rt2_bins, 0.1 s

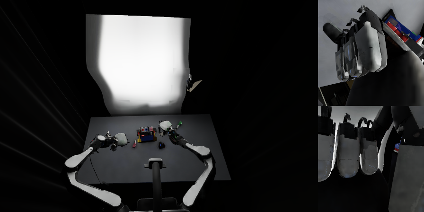R 559 -52 56, -1 71 -70, -96 -21 -20, 0, tips 32 86 71, 32 61 75, 25 75 10, 40 75 -2, 55 74 -17. L 423 283 53, -47 -4 -88, 54 -80 -25, 40, tips 34 -107 71, 35 -41 73, 16 -73 11, 30 -72 -4, 44 -72 -18. Camera -43 -9 1192, 62 -3 -79, -2 -100 3

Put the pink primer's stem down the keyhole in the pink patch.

0 128 128 128 128 128 128 255 128 128 128 128 128 128 128 128 128 128 128 128 128 128 128 131 124 126 124 123 116 133 128 128 128 128 128 128 128 128 128 128 128 128 128 128 128
